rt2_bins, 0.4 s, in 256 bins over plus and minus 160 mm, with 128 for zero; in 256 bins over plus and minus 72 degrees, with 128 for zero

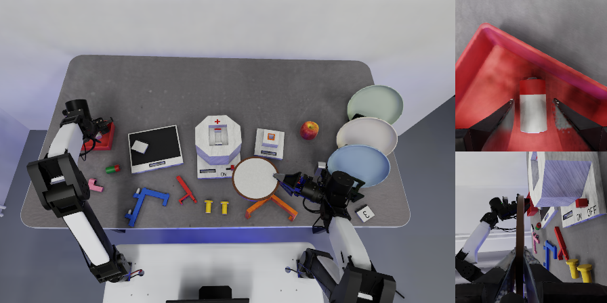R 263 -191 160, 47 87 -14, -6 -12 -99, 6. L 490 463 29, 39 23 -89, 51 -86 0, 34. Camera -1 -6 942, 41 -4 -91, -2 -100 3

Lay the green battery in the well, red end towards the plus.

0 128 128 128 128 128 128 255 99 118 158 127 126 93 150
